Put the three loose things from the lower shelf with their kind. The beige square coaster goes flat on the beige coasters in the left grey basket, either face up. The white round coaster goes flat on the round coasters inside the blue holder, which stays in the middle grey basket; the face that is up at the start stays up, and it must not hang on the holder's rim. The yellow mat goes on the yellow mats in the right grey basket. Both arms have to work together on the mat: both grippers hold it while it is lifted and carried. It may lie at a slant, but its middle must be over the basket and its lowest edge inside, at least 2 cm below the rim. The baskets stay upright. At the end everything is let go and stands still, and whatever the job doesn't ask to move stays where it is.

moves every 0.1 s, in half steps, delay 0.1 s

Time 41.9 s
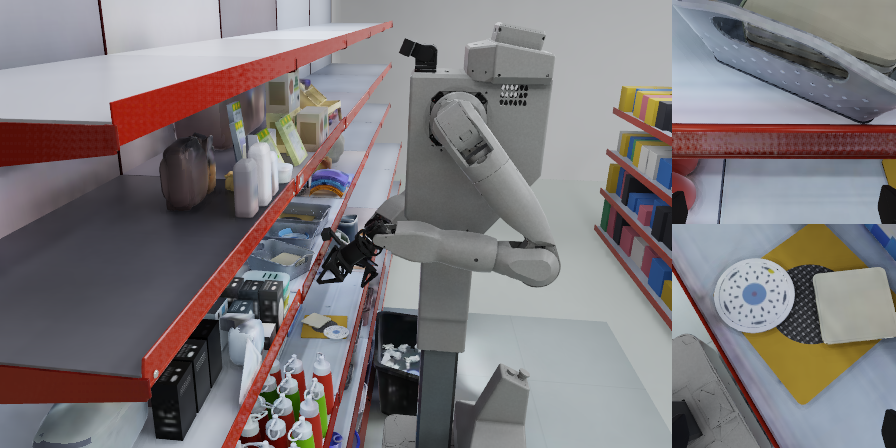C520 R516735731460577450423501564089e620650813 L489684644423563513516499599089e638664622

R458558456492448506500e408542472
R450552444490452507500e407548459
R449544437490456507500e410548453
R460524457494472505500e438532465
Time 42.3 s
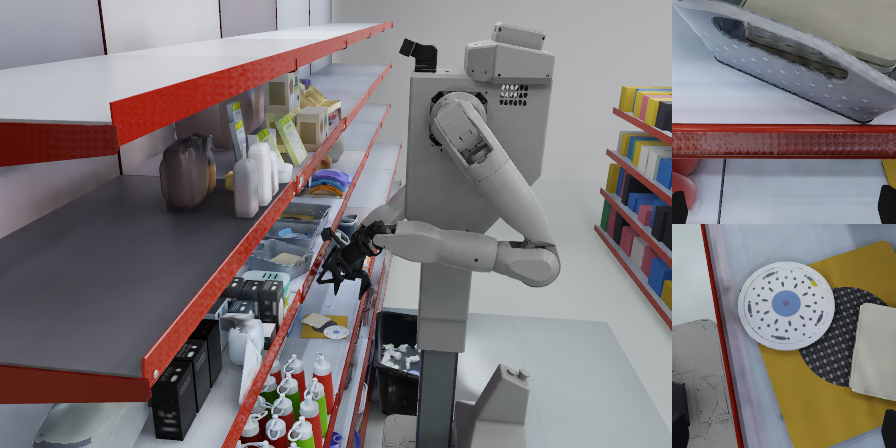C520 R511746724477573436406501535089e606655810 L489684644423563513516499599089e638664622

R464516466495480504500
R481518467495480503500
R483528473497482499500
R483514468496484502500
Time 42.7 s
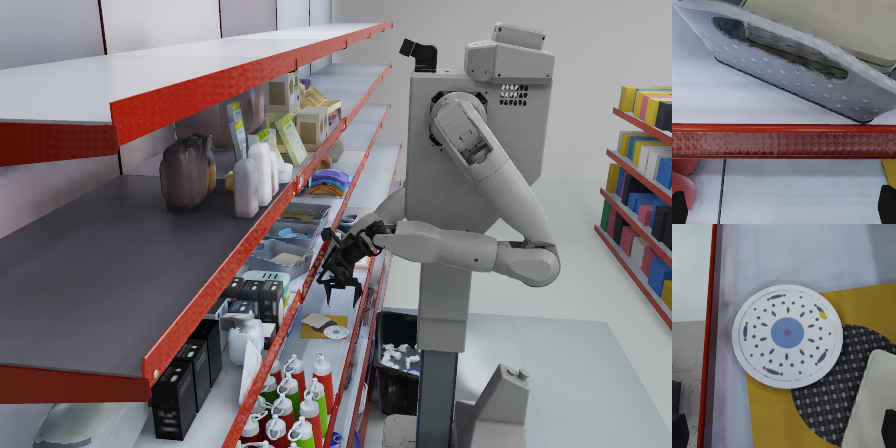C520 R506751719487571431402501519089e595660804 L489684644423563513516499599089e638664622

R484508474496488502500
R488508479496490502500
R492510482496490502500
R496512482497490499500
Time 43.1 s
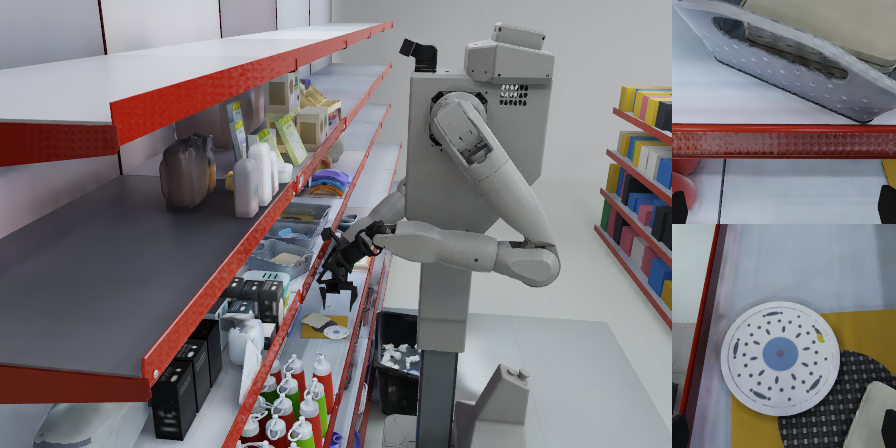C520 R503752715492569428401499511089e590662801 L489684644423563513516499599089e638664622

R495510480497492499500
R493508479498492501500
R494506483498492501500
R499502487
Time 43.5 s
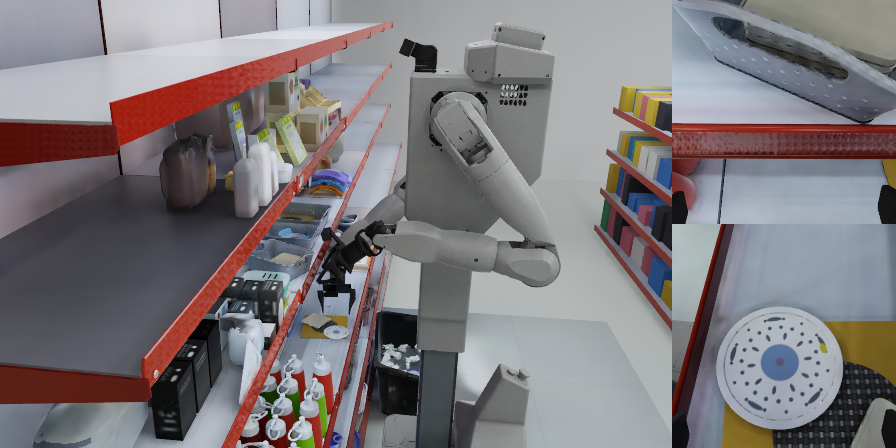C520 R502754713496568427400500505089e586664798 L489684644423563513516499599089e638664622

R500500491
R503502492
R504502494
R504502494
R502500495
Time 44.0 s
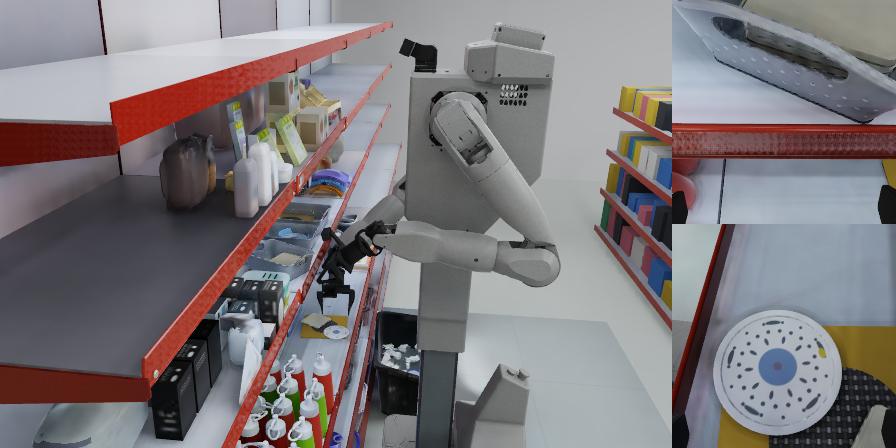C520 R502754712497568426400499504089e585664797 L489684644423563513516499599089e638664622

R502500495
hold
hold
hold
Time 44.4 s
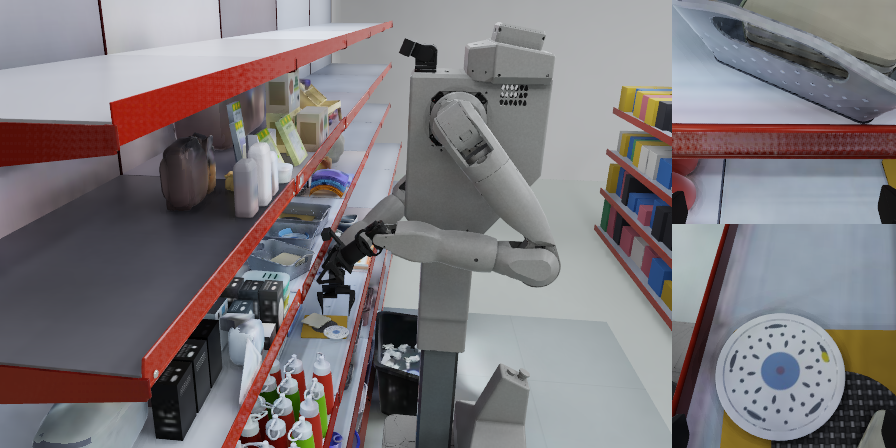C520 R502754711497568426400500504089e585664797 L489684644423563513516499599089e638664622

hold
R502518495
R502530490499502498500
R505530487
R504522485
R502520490499500498500
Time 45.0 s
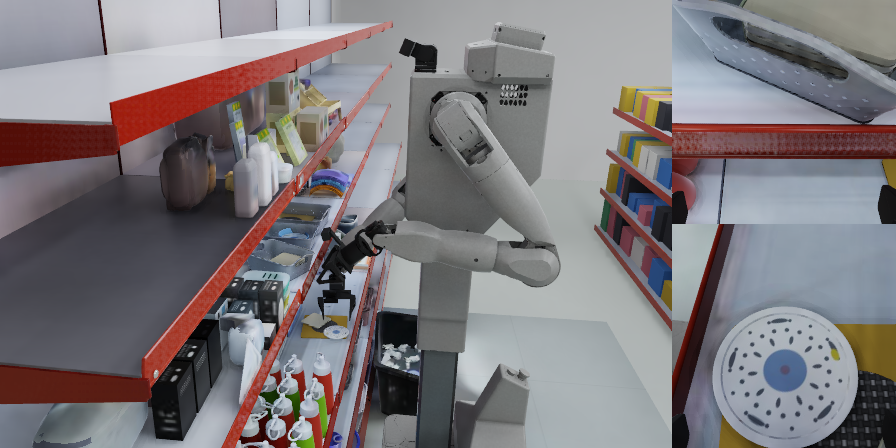C520 R503759710498567426400501504089e584666794 L489684644423563513516499599089e638664622

R501520493
R501518493
R500508496
R500508496
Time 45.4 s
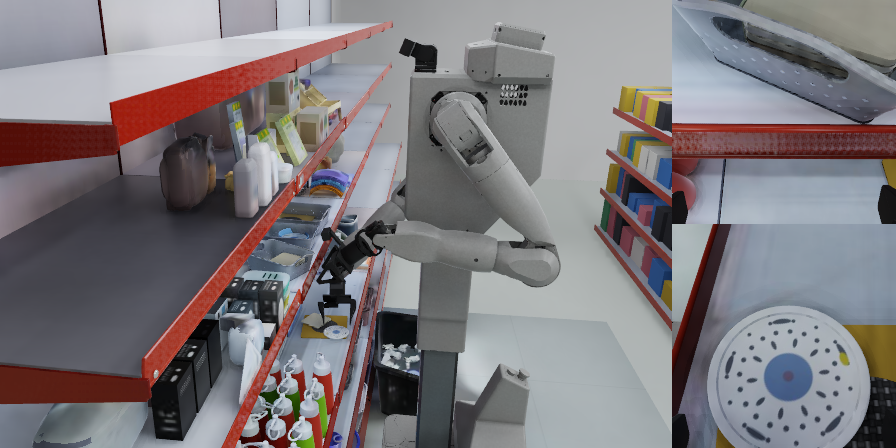C520 R503763708499567426400502504089e584667791 L489684644423563513516499599089e638664622

R497510495
R498512492
R499508489
R499504494
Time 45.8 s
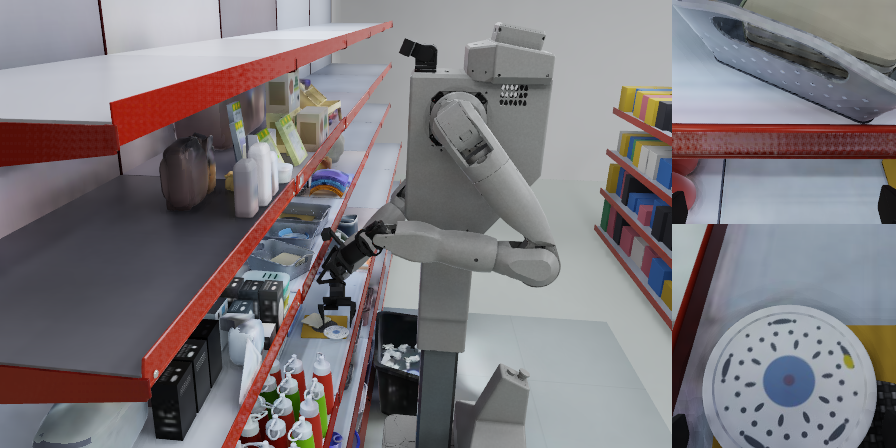C520 R503764707499567426400502504089e583668790 L489684644423563513516499599089e638664622

hold
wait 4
R498502496
R498502490
R495502485
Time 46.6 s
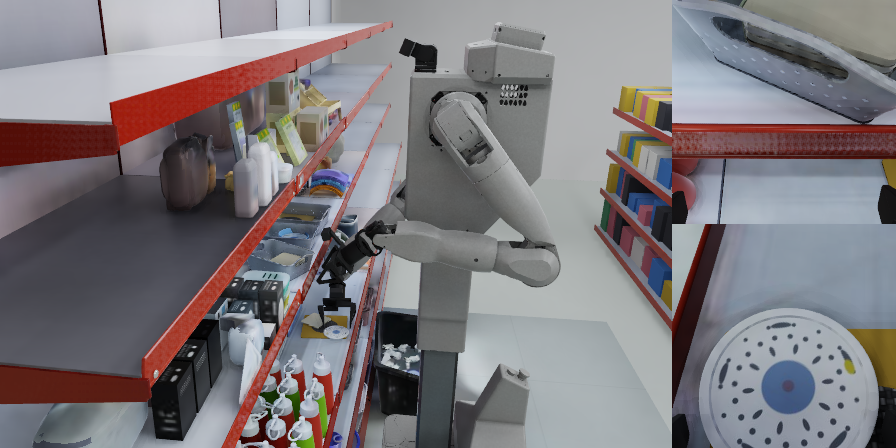C520 R503765707498567426400502504089e583668789 L489684644423563513516499599089e638664622

R497500484
R499502489
R501504497
R502506499
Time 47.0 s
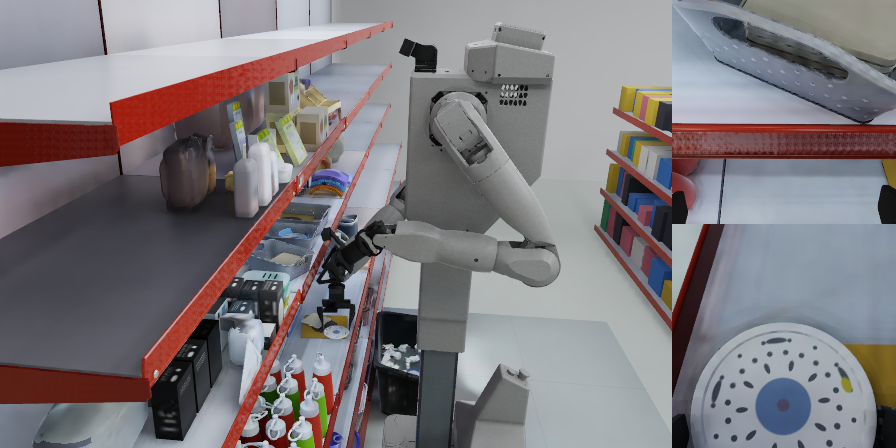C520 R502765704498567426400501504089e582669788 L489684644423563513516499599089e638664622

R499506498
R500502496500500500495
R500500496500500500495
R503500497500500500492
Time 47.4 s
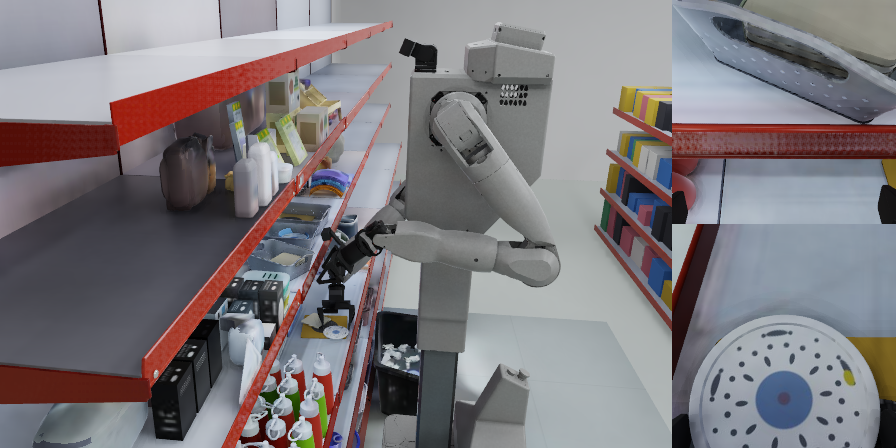C520 R502766705498567426400501504086e582669787 L489684644423563513516499599089e638664622

R503500497500500500493
R503500497499500498495
R502500499502500499495
R501500497500500500505
hold
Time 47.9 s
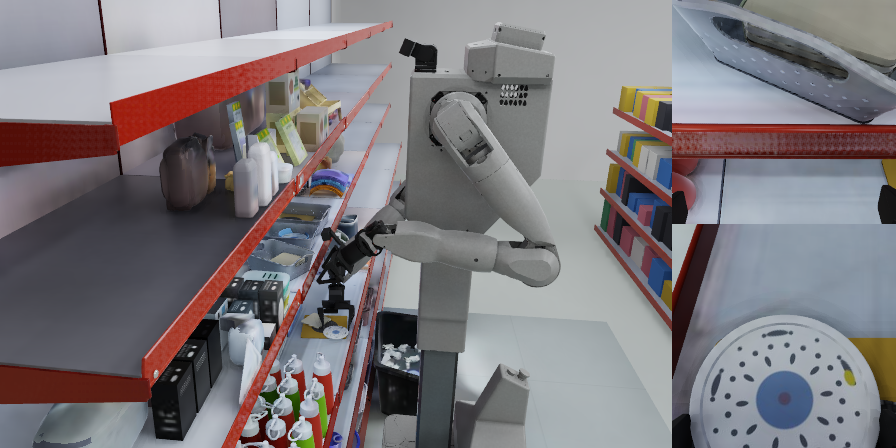C520 R502766705498567426400501504085e582669788 L489684644423563513516499599089e638664622

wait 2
R501480502
R502462504
R512444512498508501500
R525442530498518501500
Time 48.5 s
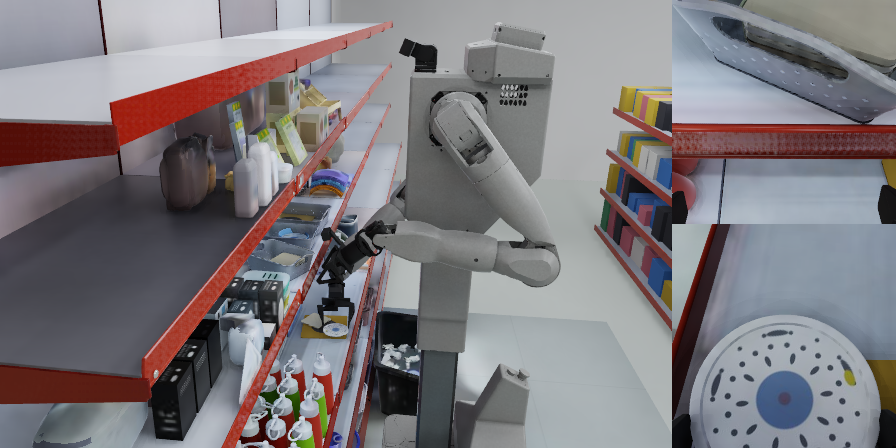C520 R502761703497567426400501504085e584668790 L489684644423563513516499599089e638664622

R546440543496526502500
R545466536497518499500
R553464533497518497500
R530468522497516499500
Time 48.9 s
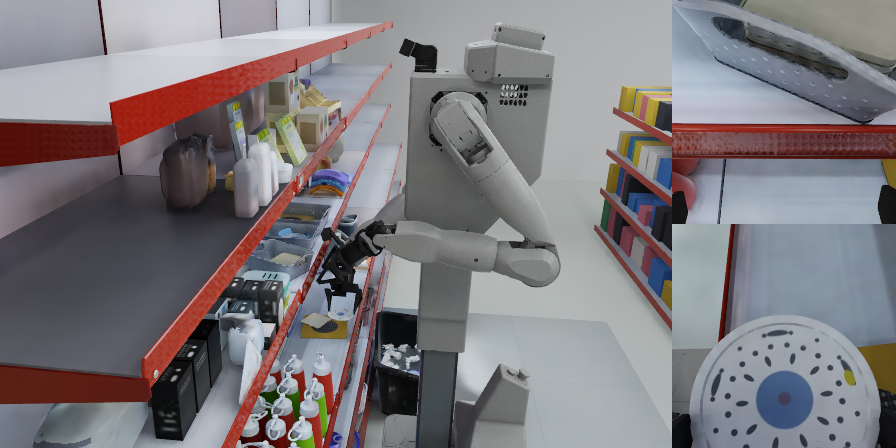C520 R507750709485565426402500520085e596663800 L489684644423563513516499599089e638664622

R532432521495520503500
R531424534496528502500
R531440530496518502500e566468534
R535444528499516498500e560466530
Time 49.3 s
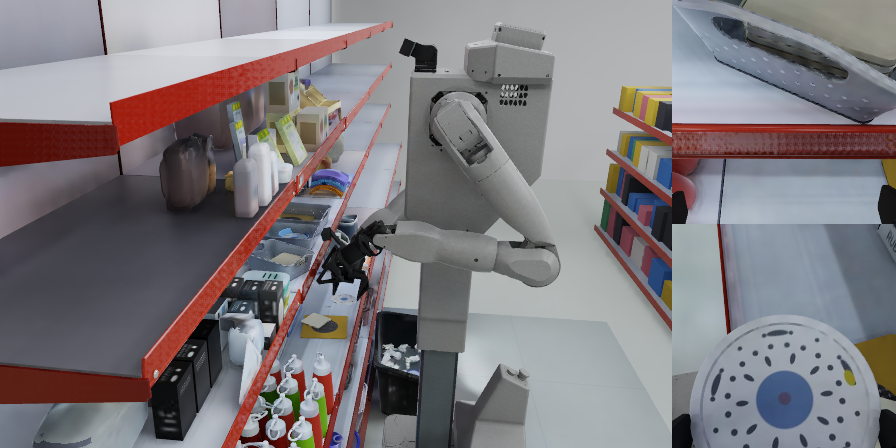C520 R511736712472561426406499535085e608657807 L489684644423563513516499599089e638664622

R522418525499524498500
R523386520496522502500
R515392533500522500500
R513394529498524501500
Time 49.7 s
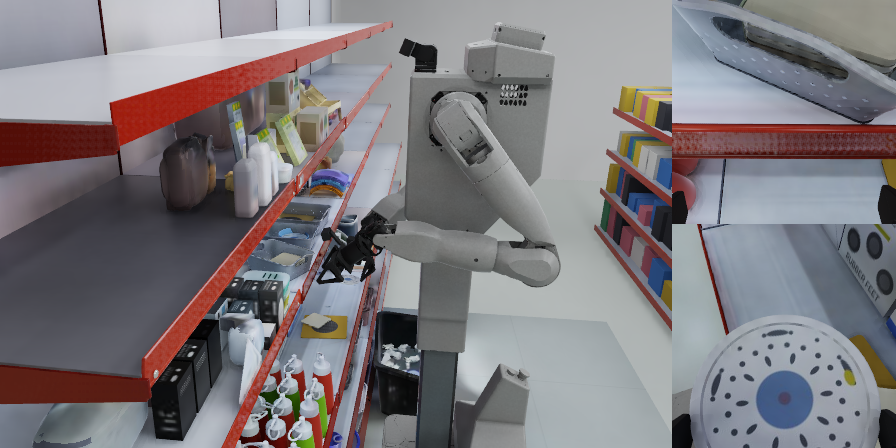C520 R514718716460560431413499550085e618650814 L489684644423563513516499599089e638664622

R516394526498522501500
R520394519497520499500
R514394522498522501500e549458520
R513394523498522501500e548462513
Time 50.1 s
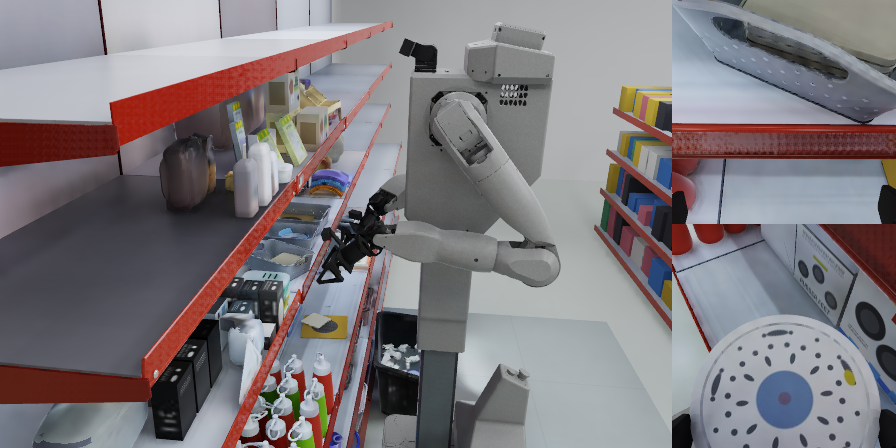C520 R514696722447559438423499564085e626640820 L489684644423563513516499599089e638664622

R518392520497524499500
R511390506496524500500
R495396503497526499500
R465418481497524499500
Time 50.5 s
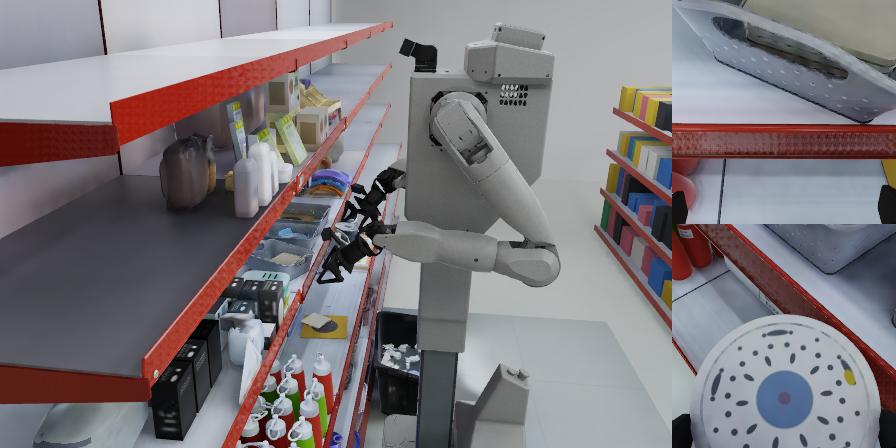C520 R514674726436558449437499578085e633636821 L489684644423563513516499599089e638664622

R440436461497522499500
R424456454497520499500e434618409
R414460456499520503500e415610411
R422470459501514502500e415588429
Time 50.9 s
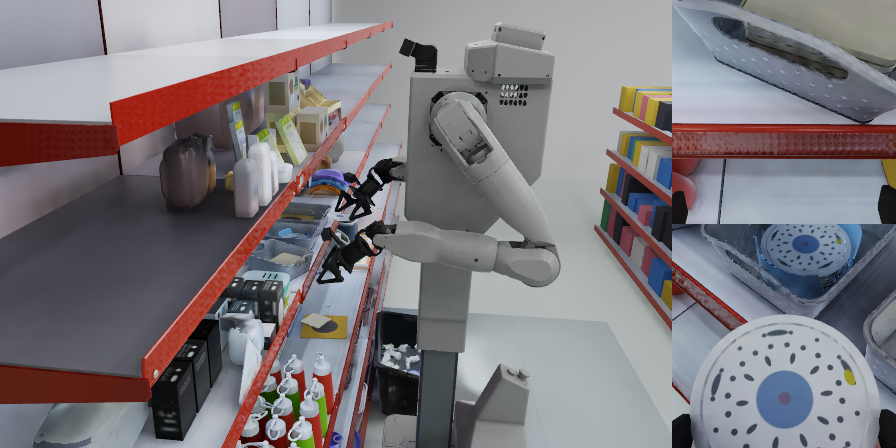C520 R506665721431559458448500585085e628650810 L489684644423563513516499599089e638664622

R426476459500512500500e414576432
R432476463500512500500e419560443
R442478469499510503500e430542457
R457482478499506503500
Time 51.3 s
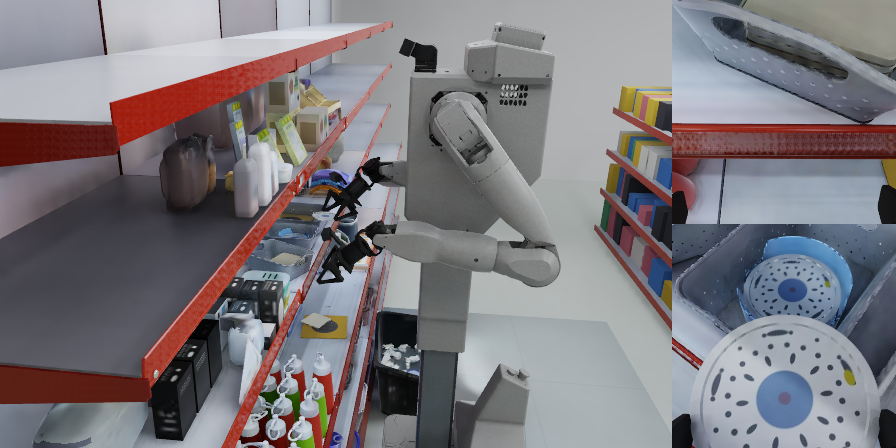C520 R495662714429561465455500590085e615663799 L489684644423563513516499599089e638664622

R473490490
R479496492500504500500e463500506
R483496488e459494517
R479492497501502502500
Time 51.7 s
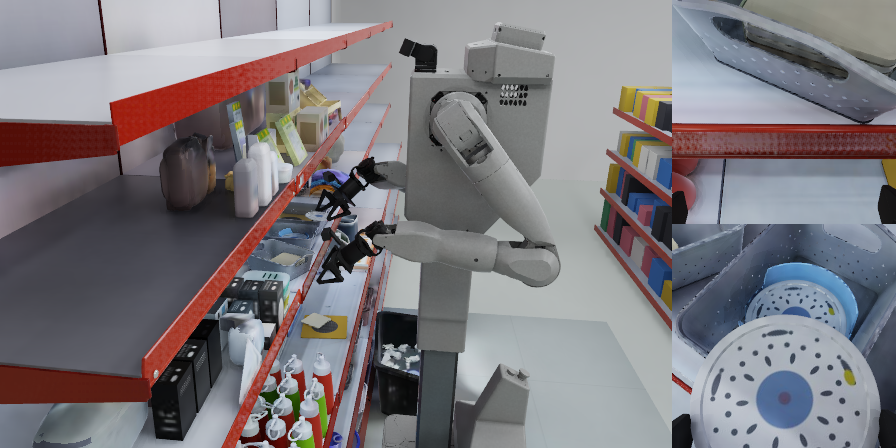C520 R490661710429561466458501591085e607666794 L489684644423563513516499599089e638664622

R477492506503506503500
R483496497e464492517
R484494490e456486524
R482492499501502502500
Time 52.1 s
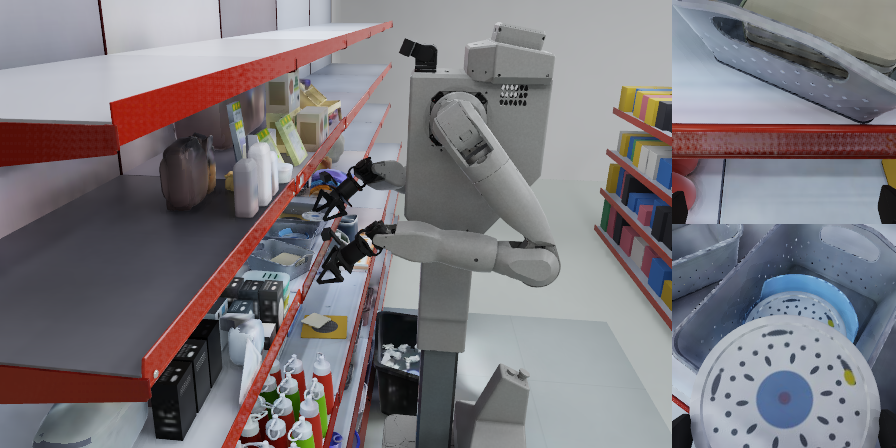C520 R488661708428561467459501591085e602666795 L489684644423563513516499599089e638664622

R483492512503506503500
R496498502e488492512
Re490490516
R495496504
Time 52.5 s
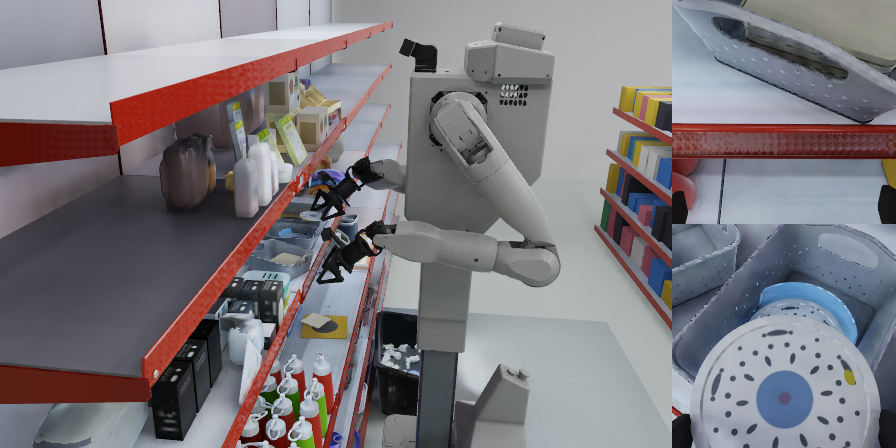C520 R486661708427561469461501592085e598665797 L489684644423563513516499599089e638664622

R492496512
R496498506
hold
hold
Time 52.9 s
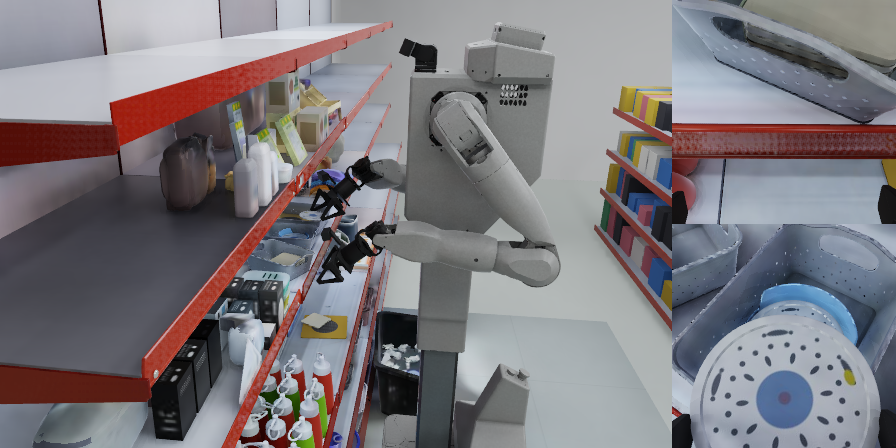C520 R486660708427561469461500592085e596665797 L489684644423563513516499599089e638664623

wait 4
R478510495500502496500 L519516509498494490500
R457518489503506492500 L541532517497490479500
R444520479504508489500e431516464 L555544528499488474500
R445514470499506489500e419504478 L557546529499486474500
R452508482501502493500 L544536519499488478500e489492399
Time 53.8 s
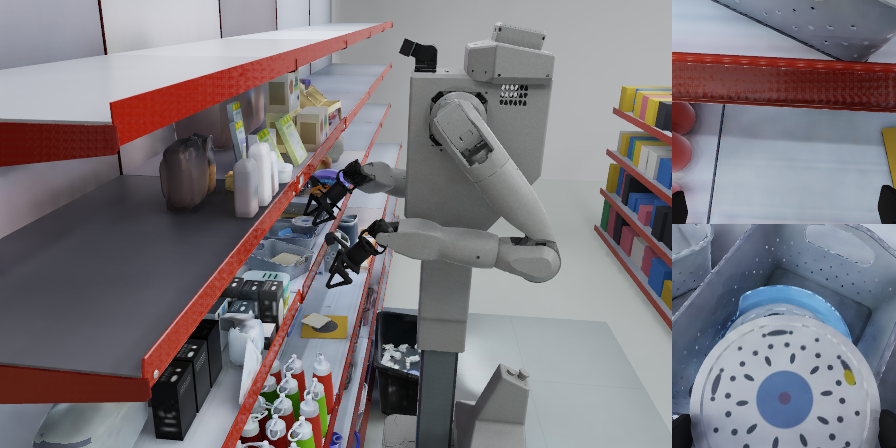C520 R479665706430567474465500594085e590667793 L496691646431573506509500600089e640663627

R457504498503504497500 L538542526500492476500e461502353
R475514489503502492500e454494497 L539554517491490471500e443512357
R489516485503500492500e458486510 L535552524492492473500e449512403
R483510492504500494500 L532556536496512482500e453500392
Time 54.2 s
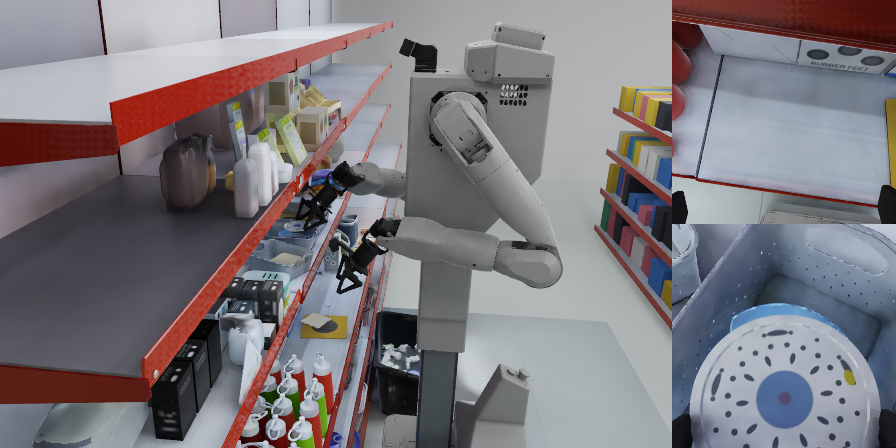C520 R473668705433570477467500594085e580666792 L502696649439579502502499600089e640662618

R478514506505502491500 L521552532497530495500e452486370
R485518496501500493500e464482517 L513554529496538502500e441476351
R486508489e461474525 L511560533498544505500e425472345
R491500500501500502514 L507566543501550506500e405472350
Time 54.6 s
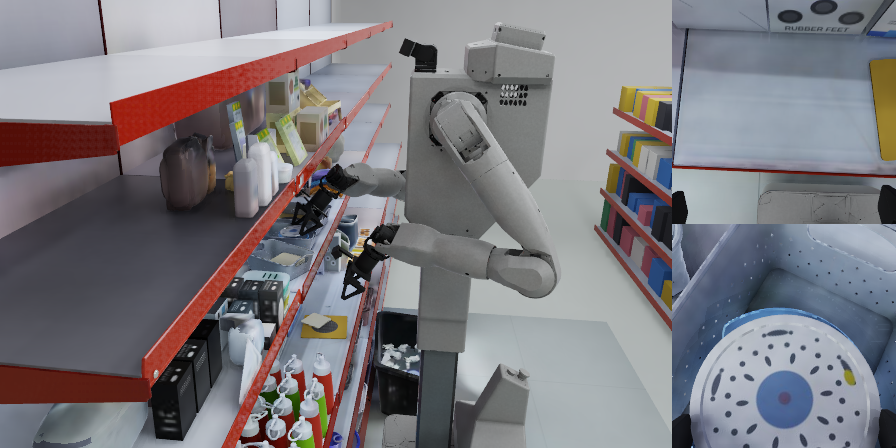C520 R470672703437575478467501595085e573664793 L507705657445583508514499599089e631661598

R491496509503502501506 L503570545501552506500e391472359
Re473472528 L498574543499554507500e379474371
Re467464537 L495576542500556509500e374476388
R508476512499498507500 L492576541500556509500e374480408
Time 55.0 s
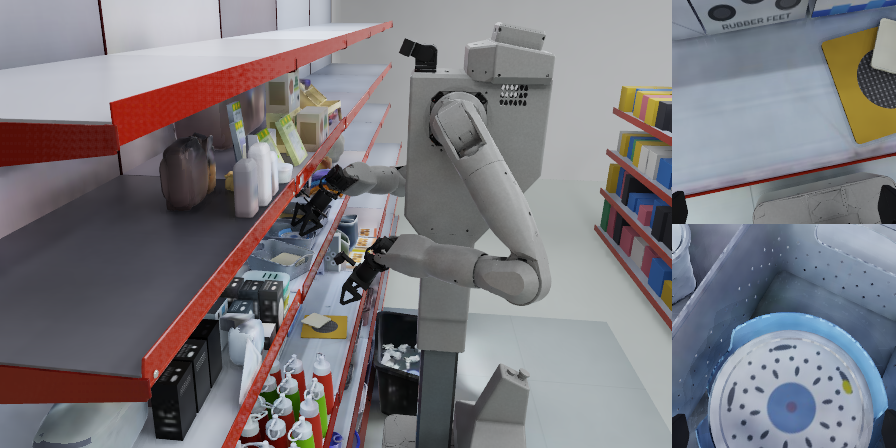C520 R470672702438575477467501594089e569660797 L508715666447581524538497593089e618658581

R511452524497502517500 L488574536498554510500e382484429
R550462512494498516500 L483566530498548510500e395492454
R573476506491496513500e546466562 L478554528500540509500e411498475
R554494508494498507500e531470549 L477530513499522507500
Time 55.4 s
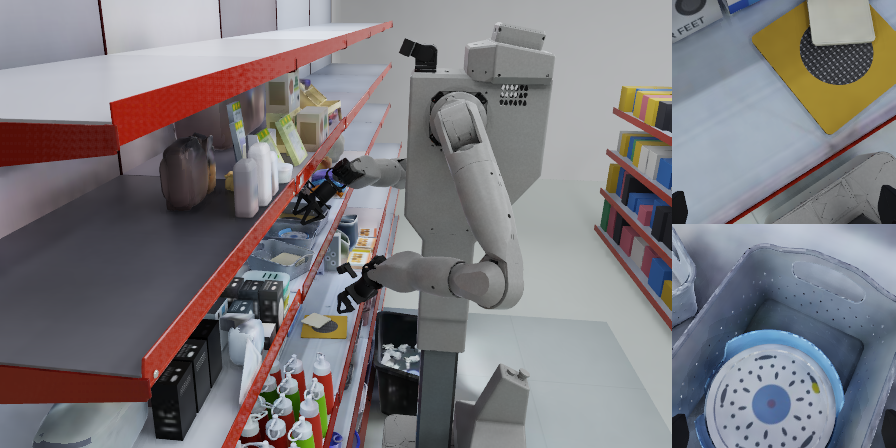C520 R472662706428565477468499595089e571655805 L510728676455579543567498574089e599656569

R544496515499498507500 L477524517499522507500
R546486514496500511500 L487534534503530505500
R544496504495498504500 L481546544503534505500
R528514498 L463542539503530507500
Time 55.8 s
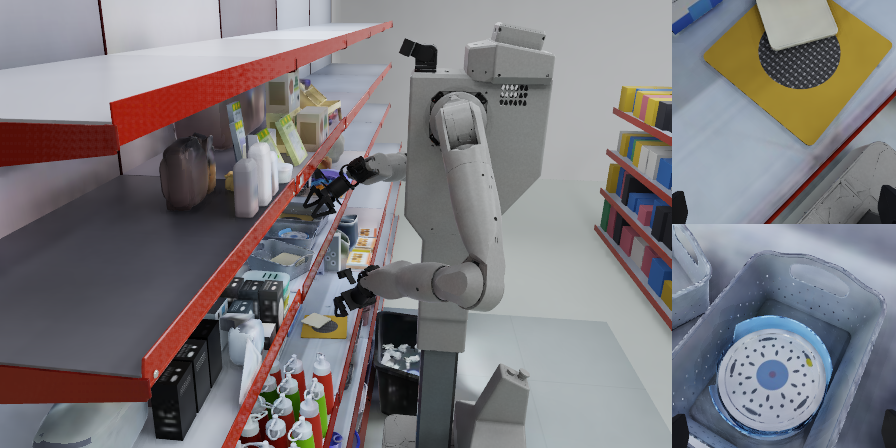C520 R480658710423558475468498595089e578651813 L510736683464577553581498558089e588658569

R508514494e510508493 L455536545503528507500
R507508492e509510491 L454534552505526506500
R512510488 L470518540503514503500
R512512488497498495500 L469518538503514503500
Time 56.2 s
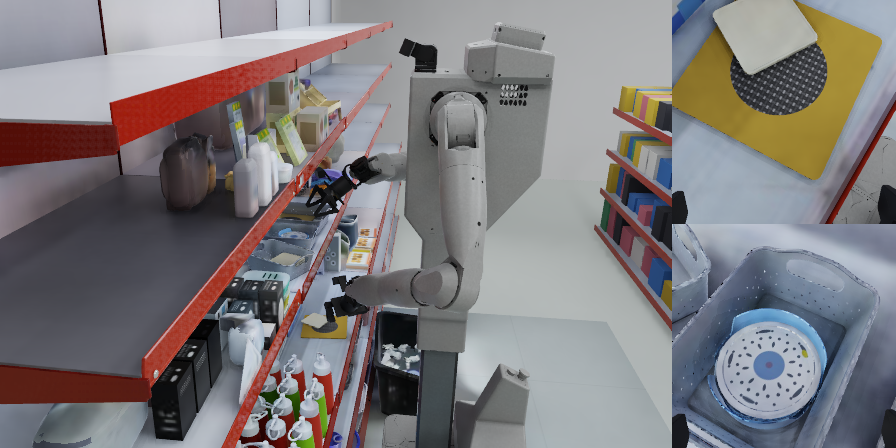C520 R482658710423558475468498595089e581651814 L504744691472574561591500542089e576661574

R503502497 L473526547505522502500
L473524532502516504500
L465510534504512505500
L476512535505514502500
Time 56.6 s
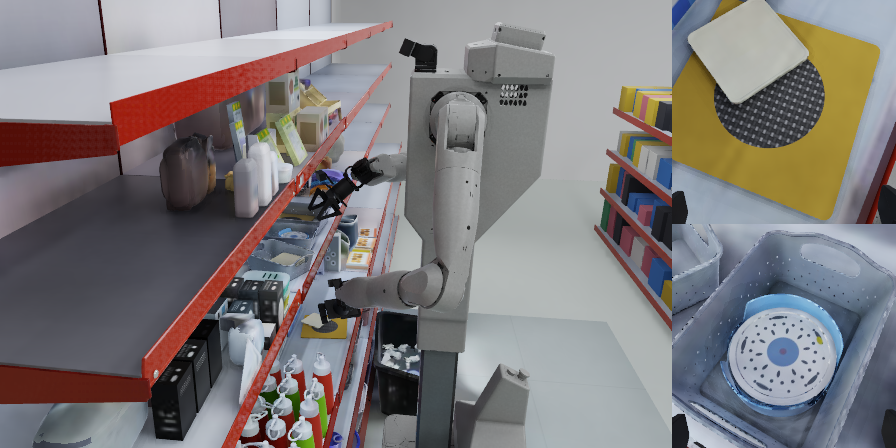C520 R483660709424560474467499594089e581651813 L500749697479573565595500531089e569664580

Re509510491 L478520530501514502500
Re511512491 L480512529503512503500
R505506496 L487504519503506501500
R507510497 L489504514501504502500
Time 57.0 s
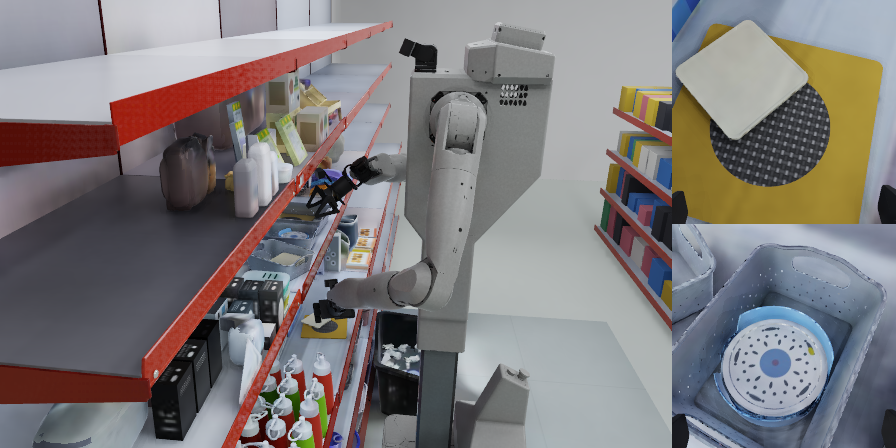C520 R482658709423559475468499595089e581652813 L497751702484571568597501522089e563666585

R501502502 L493508514501506502500
L494508516501508502500
L490504518503506501500
L490504516503506501500
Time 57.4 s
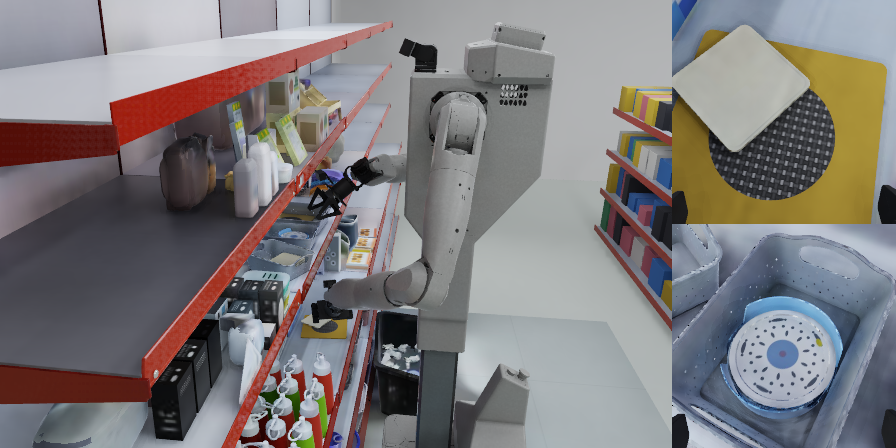C520 R483659709424559474468500595089e582652812 L496753704486571569598501518089e561667587

L491506515500506500500
L494506511
L495500509
Re506506495 L498500505
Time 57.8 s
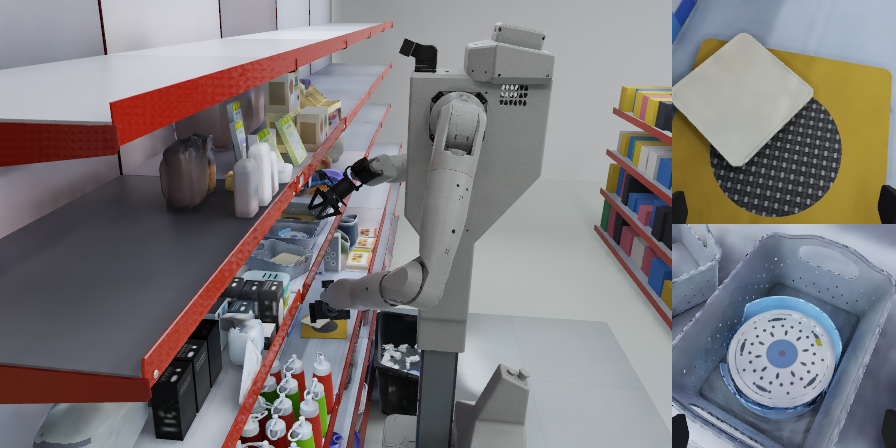C520 R483659709424559474468500595089e582652812 L495754706488571570599501516089e559667589

Re508506494
R503502497
hold
hold
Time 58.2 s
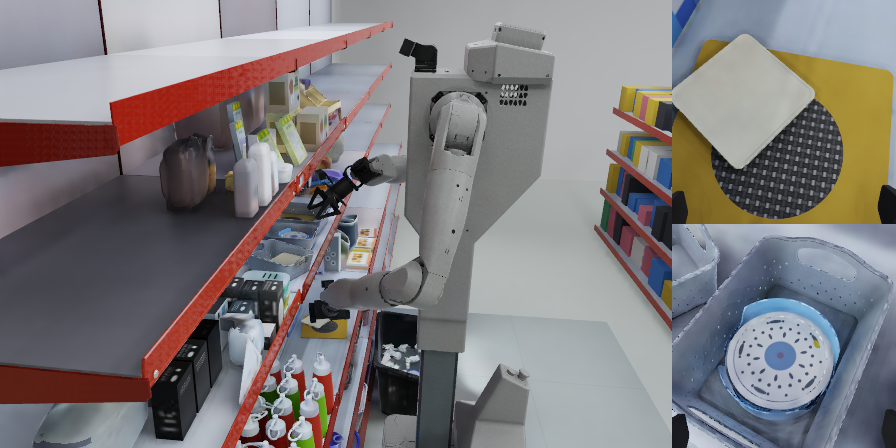C520 R483659709424559474468500595089e582653812 L495754707488571570599501516089e558667589

hold
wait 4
L492504512501486502500
L484510523501472502500
L490514535502464499500
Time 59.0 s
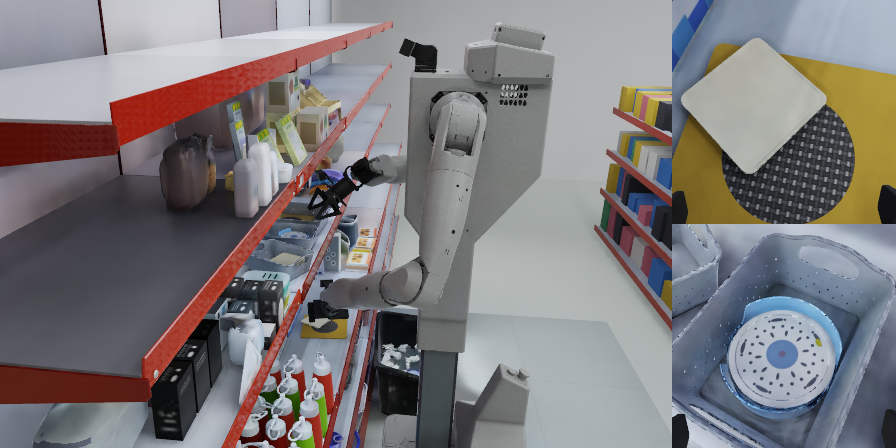C520 R483659709424559474468500595089e583653811 L492754708482570569598503522089e560669591

L500518539501464497500
L502518539500464496500
L497516537502462495500
L489514534501462497500
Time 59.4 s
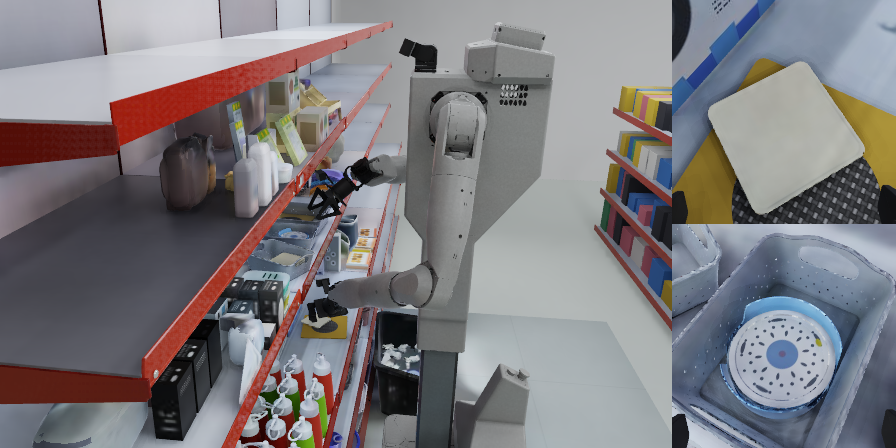C520 R483659709424559474468500595089e583653811 L488757715465570562589504546089e567674601

L492516535501462497500
L498518538501462497500
L500518538501464497500
L504512529503478497500
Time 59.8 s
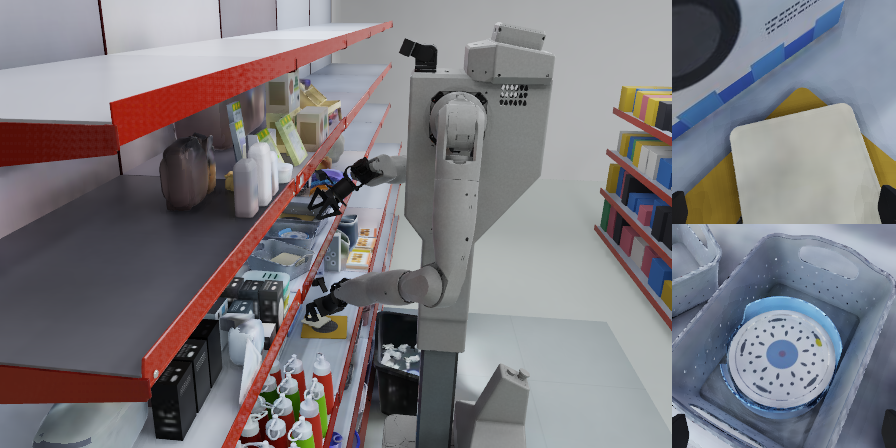C520 R483659709424559474468500595089e583653811 L483759720448570550572505569089e575678614

L503510521503482497500
L493510510500480500500
L491514504498480501500
L501512511501488497500
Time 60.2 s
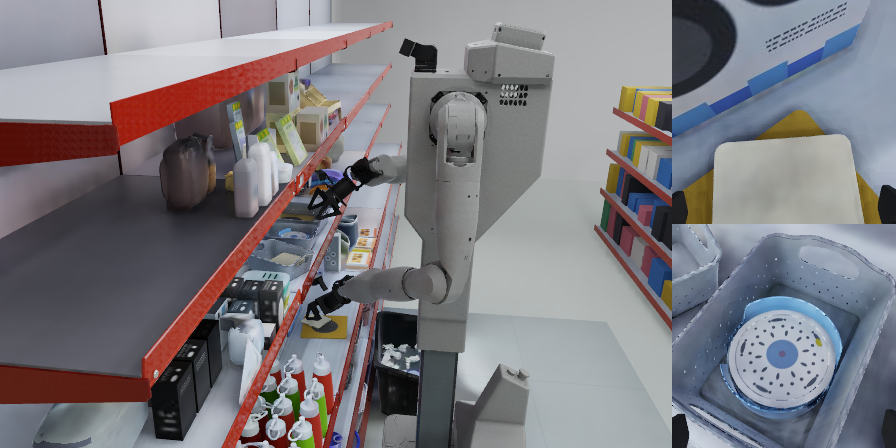C520 R483659709424559474468500595089e583653811 L482761724442570542562504578089e579680624

L503510512501494497500e513502529
L498512505e507502521
L497518499
L498516501
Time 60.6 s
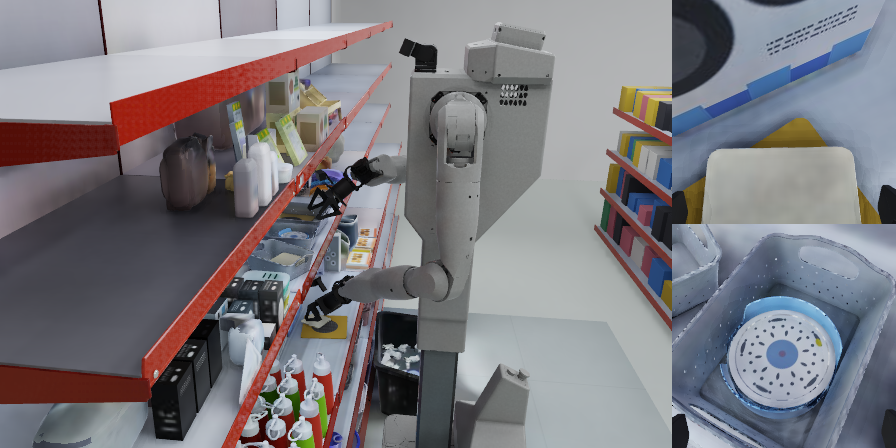C520 R483659709424559474468500595089e583653811 L481763726440570540559504581089e580680629

L497508499
L496498502
hold
hold
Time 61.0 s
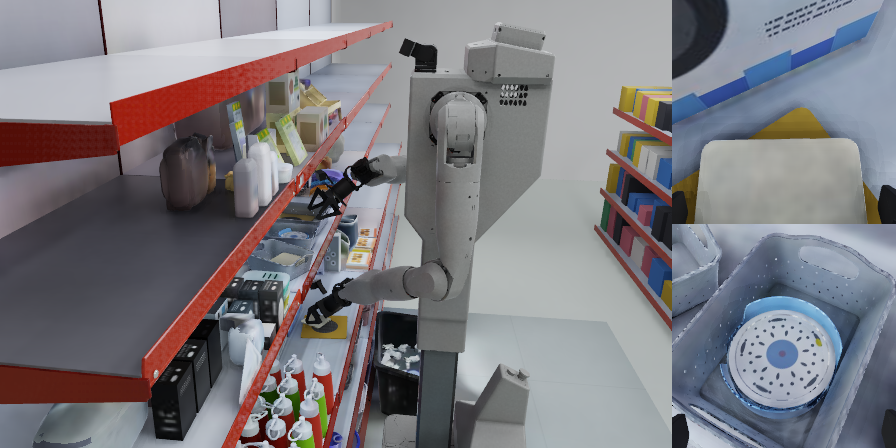C520 R483659709424559474468500595089e583653811 L481765726441570539558504581089e580681630

hold
L497504499
L497510497
L497510497
L497508497
L497506499
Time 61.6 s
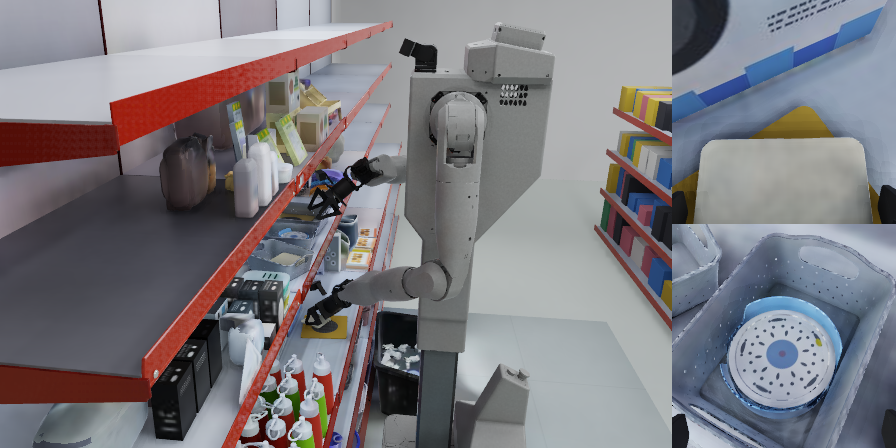C520 R483659709424559474468500595089e583653811 L481766725441570539558504581089e579681631

L498504501
L498502501502500499494
L498500501502500499494
L497500499500500500488
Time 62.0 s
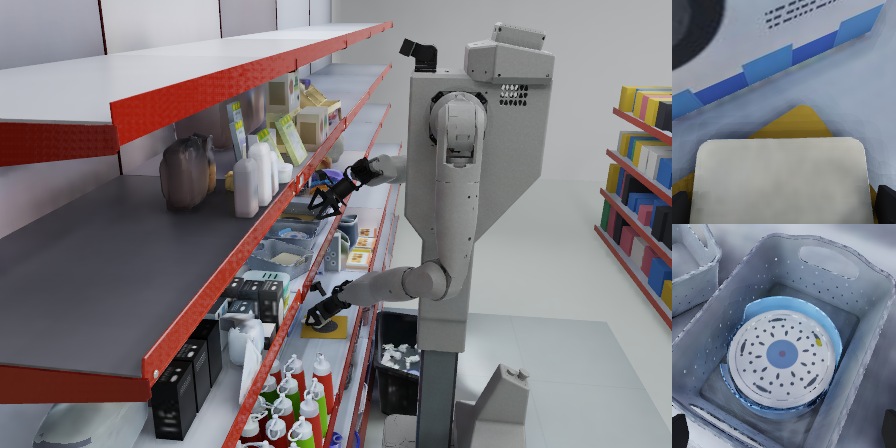C520 R483659709424559474468500595089e583653811 L481767726441570540559503581085e579681631

L499500498500500500488
L498500496500498500489
L499500498500498500494
L502502499500500500494
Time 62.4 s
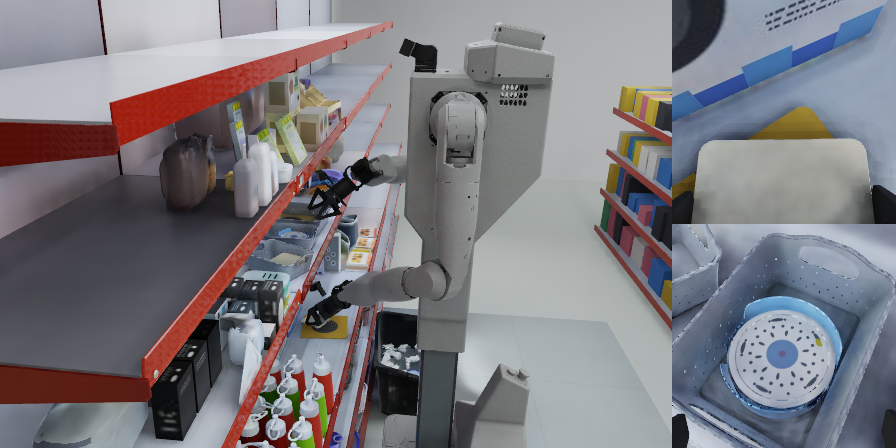C520 R483659709424559474468500595089e583653811 L481767726441570540559503581081e579681631

L500500500500500500494
L500500500500500500504
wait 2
L504482498
L505464496
L522454481
